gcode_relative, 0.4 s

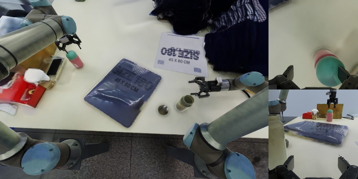R 430 -353 62, 1 97 -26, 100 -1 0, 88. L 655 471 169, 0 0 -100, -53 85 0, 88. Camera 82 -6 751, 43 4 -90, 4 -100 -3

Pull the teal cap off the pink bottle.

T1 G91 G1 X0.0 Y0.0 Z0.0 A0.0 B0.0 C0.0 S87.5
T2 G91 G1 X-3.6 Y27.7 Z0.1 A0.0 B-0.1 C-1.0 S87.6
